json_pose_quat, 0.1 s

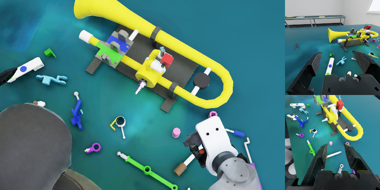R 244 -205 176, 52 55 -65, 76 -65 6, 41. L 233 282 176, 90 -35 -27, -36 -93 3, 82. Camera 6 -175 949, 33 14 -93, 40 -92 0
{"right": {"position": [0.244, -0.205, 0.176], "rotation": [0.149, -0.821, -0.392, -0.388], "gripper": 0.041}, "left": {"position": [0.233, 0.282, 0.176], "rotation": [0.121, 0.785, -0.136, 0.592], "gripper": 0.082}}

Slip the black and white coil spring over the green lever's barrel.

{"right": {"position": [0.237, -0.181, 0.153], "rotation": [0.138, -0.811, -0.436, -0.366], "gripper": 0.040}}
